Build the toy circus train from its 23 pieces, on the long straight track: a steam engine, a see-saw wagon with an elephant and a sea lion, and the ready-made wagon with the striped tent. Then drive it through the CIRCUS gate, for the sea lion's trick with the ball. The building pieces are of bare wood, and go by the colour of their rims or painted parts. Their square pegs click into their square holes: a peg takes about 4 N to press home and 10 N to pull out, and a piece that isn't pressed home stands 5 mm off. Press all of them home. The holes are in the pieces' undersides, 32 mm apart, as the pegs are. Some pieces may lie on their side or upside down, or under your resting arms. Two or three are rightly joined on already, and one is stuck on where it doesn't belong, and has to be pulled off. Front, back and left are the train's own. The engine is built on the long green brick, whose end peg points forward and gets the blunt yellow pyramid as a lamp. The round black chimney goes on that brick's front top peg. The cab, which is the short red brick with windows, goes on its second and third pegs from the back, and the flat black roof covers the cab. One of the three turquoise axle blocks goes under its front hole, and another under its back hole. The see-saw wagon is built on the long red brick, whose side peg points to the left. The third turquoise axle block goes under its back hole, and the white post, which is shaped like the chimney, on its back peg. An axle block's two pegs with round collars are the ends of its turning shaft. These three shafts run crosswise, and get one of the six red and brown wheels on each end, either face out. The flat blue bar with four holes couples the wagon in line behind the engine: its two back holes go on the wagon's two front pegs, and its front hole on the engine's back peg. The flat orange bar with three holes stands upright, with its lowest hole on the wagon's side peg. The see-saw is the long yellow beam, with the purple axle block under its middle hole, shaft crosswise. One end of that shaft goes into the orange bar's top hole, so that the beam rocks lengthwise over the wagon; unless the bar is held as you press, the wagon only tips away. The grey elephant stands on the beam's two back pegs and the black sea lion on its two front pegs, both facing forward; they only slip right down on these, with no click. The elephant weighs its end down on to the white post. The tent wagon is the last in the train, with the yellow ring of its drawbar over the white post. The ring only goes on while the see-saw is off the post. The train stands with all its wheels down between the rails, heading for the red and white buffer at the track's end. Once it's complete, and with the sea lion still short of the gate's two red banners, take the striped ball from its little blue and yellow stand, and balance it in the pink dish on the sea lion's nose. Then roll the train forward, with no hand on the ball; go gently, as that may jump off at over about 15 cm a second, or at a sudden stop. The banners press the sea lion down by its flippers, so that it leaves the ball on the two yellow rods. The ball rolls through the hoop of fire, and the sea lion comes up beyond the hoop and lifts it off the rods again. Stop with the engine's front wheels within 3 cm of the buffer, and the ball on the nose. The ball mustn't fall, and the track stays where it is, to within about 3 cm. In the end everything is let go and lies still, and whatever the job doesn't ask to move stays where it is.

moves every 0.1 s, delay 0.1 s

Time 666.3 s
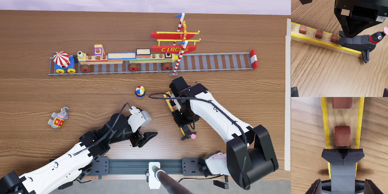C573 R542719284509598482592499540031 L507702277584550523544464418071

R505477511509510501500 L464514500485490505505
R511473515514512502500 L462514499484489505505
R519473515517514503500 L459516497481488506505
R518478511514512502500 L466516496483490505500
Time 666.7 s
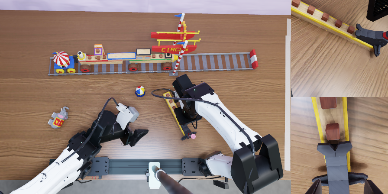C573 R544713286507599489595497531031 L496702280580554528555456429080

R522480508515512502500 L465514494482490505500
R524483506515513501500 L463512495481489504500
R520488505512510501500 L470508496484491503500
R521485508515511501500 L470502497485492503500
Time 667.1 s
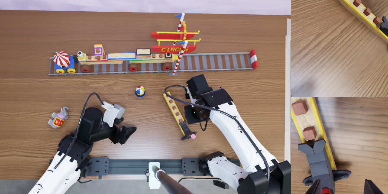C573 R551707288504600503598495518031 L483706281572561532567448448081

R523484509517512502500 L469500496485492502500
R530482509520515502500 L461500500483488503500
R531478512522515503500 L460502497481488503500
R529478513521513502500 L462504494480489502500
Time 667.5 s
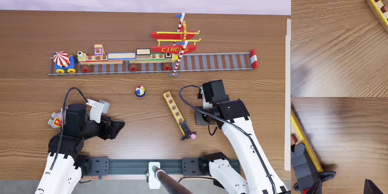C573 R559702288504599517600496502031 L471706284565567535576443468081

R527480513519511502500 L462503493480489502500
R523482513517508502500 L463502494481489501500
R520483513516506502500 L464500494482489501500
R514485513513503501500 L464500495482488501500
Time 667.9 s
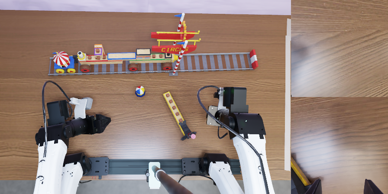C573 R568697289507595531599498486031 L457707285557575533580441495081

R511487512512501501500 L463501495481488502500
R506490511509499500500 L462501496481487502500
R503492511508499500500 L460502496480486503500
R500493511507498500500 L460503496480486503500
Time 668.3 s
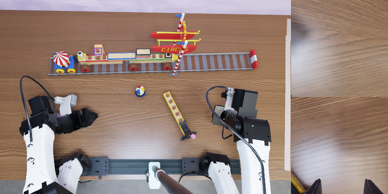C573 R572695290508593536598499481031 L444707287551581529579442519081

R500493511507498500500 L459503495479485503500
R500493510506498500500 L458504495478484502500
R500494510506498500500 L458504495477483501500
R500494508506499500500 L458504495477483501500
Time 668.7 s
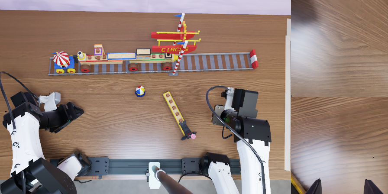C573 R572695291507592537598499482031 L430708290544586524576450541081

R501495506504499500500 L458504495477482501500
R501497503 L472503492482487500500
L472504491481487500500
L470504491480486499500
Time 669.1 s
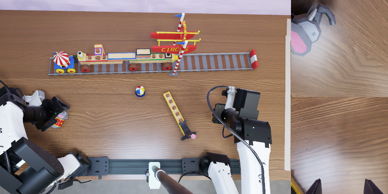C573 R572693292507591542599500483031 L417709292538591518569459560081

L474503492482488499500
L470505493482487499500
L469505491481486498500
L472505492483488498500
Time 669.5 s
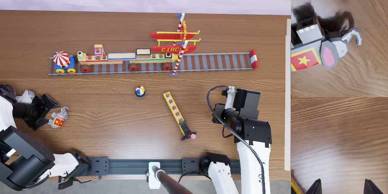C573 R572693292507591542599500483031 L407710293534593512560468573081

L474508491483488498500
L481509489484490497500
L481509490484490497500
L488507489487493497500
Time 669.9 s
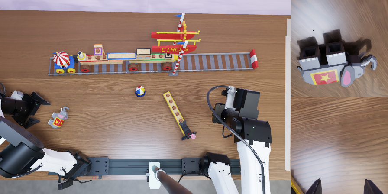C573 R572694292507591541599500483031 L397712294532595507552477582081

L498509488488494497500
L505512487488495496500
L507515488489495496500
L508516488489496496500
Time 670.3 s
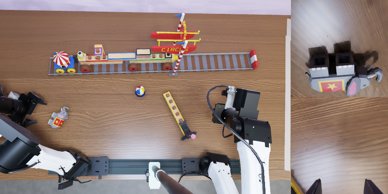C573 R572694292507591541599500483031 L393714294531595504546481587081

L508515488490496496500
L509515489491498496500
L510515490491499496500
L511516489491499496500
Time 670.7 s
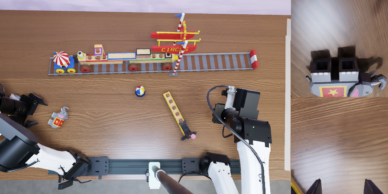C573 R572694292507591541599500483031 L394716294531595503543484589081

L510514490492499496500
L509511489492500496500
L508509490493500496500
L508508490493501496500
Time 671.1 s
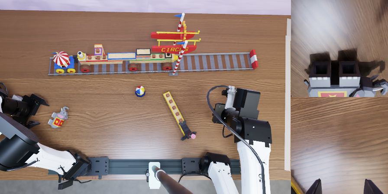C573 R572693292507591541599500483031 L394718294531595502542485590081

L509508489493501496500
L509507489492501496500
L509506490493501496500
L506502492495500497500
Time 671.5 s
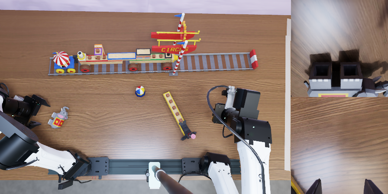C573 R572693292507591541599500483031 L395720293532595500542486590081

L504500494497500498500
L503499496
L501499498
hold
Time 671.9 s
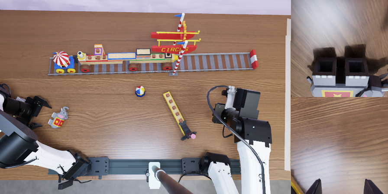C573 R572693292507591541599500483031 L396720291534594496542489590081

hold
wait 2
L501505501
L502509501
L504515501
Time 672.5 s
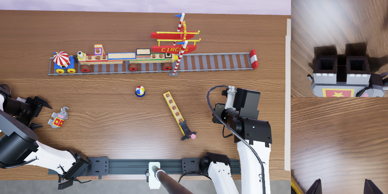C573 R572693292507591541599500483031 L397721291535594496542489590081

L503517502
L502516504
L500513505502500502500
L499511506502500503500
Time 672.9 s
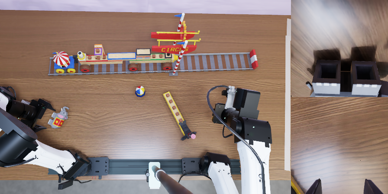C573 R572693292507591541599500483031 L399725289536593494541490591081

L499511505502500502500
L500510505
L500510504
L500509504
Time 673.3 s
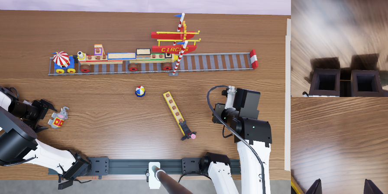C573 R572693292507591541599500483031 L400727290535593494541490591081

L499507504
L499505505
L499503505
L499503504
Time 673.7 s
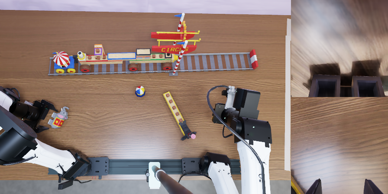C573 R572693292507591541599500483031 L400729290535594495541490591081

L499503504
L499503503
L499502503
L500501502
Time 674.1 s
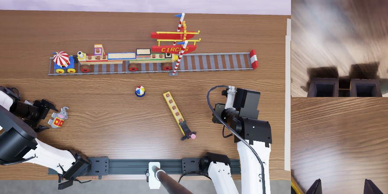C573 R572693292507591541599500483031 L400729290534594495541490590081

hold
hold
hold
L500500500500500500460
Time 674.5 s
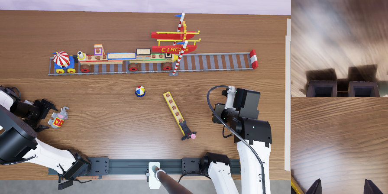C573 R572693292507591541599500483031 L399730291534594496542489590081

L500500500500500500460
L500500500500500500460
L501500500500500500460
L501500500500500500460
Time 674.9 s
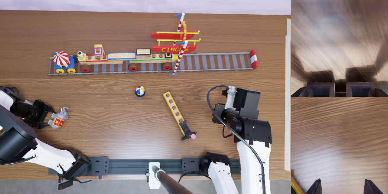C573 R572693292507591541599500483031 L399730291533594496542489590055

L501500500500500500460
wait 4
R494500501502498499500 L500490500
R489499502504495497500 L501480499
R482498503507491496508 L505466501
R479499503509489494508 L507452502499500499490
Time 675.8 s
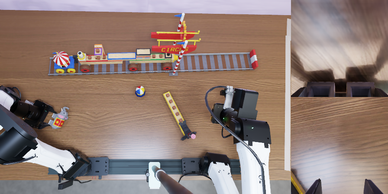C573 R570692293506590543599500487032 L400729290534594494542490590055

R485502502507493495500 L505453505
R487503503507493494509 L515458507500500500490
R487503504507493494508 L529466507498500498490
R484503504508491493500 L539468509497500497490
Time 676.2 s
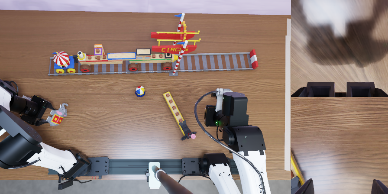C573 R563691293504586551600496499044 L403719293533594493543491590055

R489501504507494494500 L530473508499499497490
R491501505508495494509 L529474508499497497490
R490501506509494494509 L531474510499497497490
R486502505510492493505 L536472513498498498490
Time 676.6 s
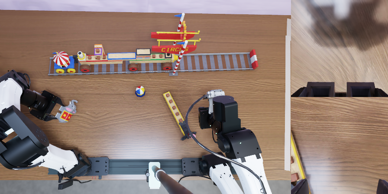C573 R558691294502582557599491510052 L414715295536593489545493589055

R490501505508494494500 L530474512
R491499506509494494500 L529473513500497498490
R490499506509493494500 L531473512500496498490
R487500506510491493500 L536472514499497497490
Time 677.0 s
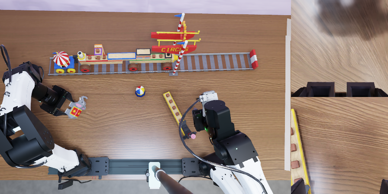C573 R553690294500577563597485518054 L425711299537592485547496588055

R490501505508493494500 L530474512500498497490
R491499506509493494500 L529474512500497497490
R490499506510492493500 L532475512499497497490
R486499506511490492500 L538474514499497497490
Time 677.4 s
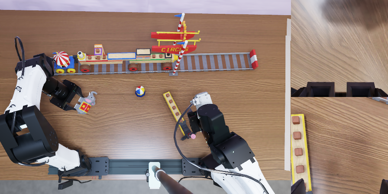C573 R549690294497573568594479527054 L435707303538591482548497588055

R490499506510492493500 L531477512499497497490
R490498507510492494500 L530478511498497496490
R490497507511492494500 L532479511497497496490
R485498506512489493500 L538479514496497496490
